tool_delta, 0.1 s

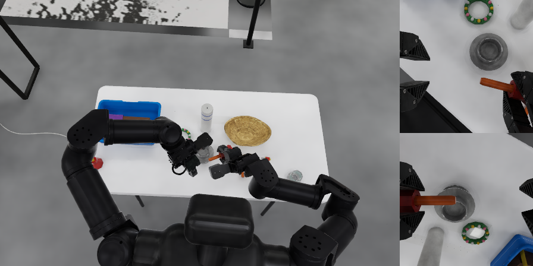R 113 1151 455, -25 86 45, -31 -51 80, 32. L -33 1109 376, -1 100 10, 60 9 -80, 33. Camera 1298, 1 90 44, 100 -1 0

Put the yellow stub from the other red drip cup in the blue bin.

R466513502501490505486 L500500500500500500501
